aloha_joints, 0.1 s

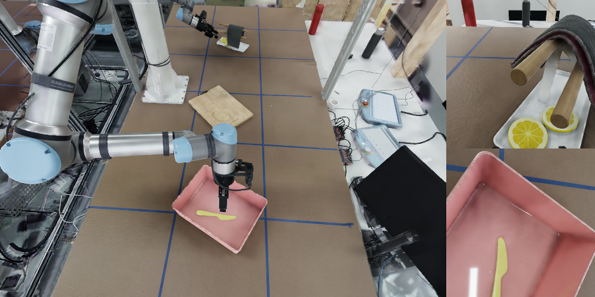R joints 73 -104 107 -84 113 18, 412 -806 169, 1 -34 -94, 2 -94 34, 87. L joints 19 -55 -110 -106 -23 -139, 270 592 52, 86 4 -51, 5 -100 0, 63. Camera 434 -1137 996, -4 57 -82, 100 7 0
[0.338, -0.963, -1.922, -1.842, -0.395, -2.433, 0.72, 1.268, -1.822, 1.866, -1.465, 1.974, 0.320, 0.99]

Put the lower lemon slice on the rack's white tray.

[0.536, -0.923, -2.090, -1.245, -0.432, -2.952, 1.00, 1.268, -1.822, 1.866, -1.465, 1.974, 0.320, 1.00]
